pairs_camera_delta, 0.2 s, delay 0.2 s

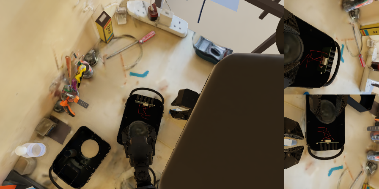R 110 47 880, -50 2 87, 25 -95 17, 16. L -16 117 943, -7 -60 79, 100 -9 2, 59. Camera 995, 0 -19 -98

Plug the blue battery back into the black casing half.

R: position x=+21 y=+7 z=+11 rotation rx=+0.8 ry=-3.4 rz=+0.0 grip=+26 | L: grip=-1
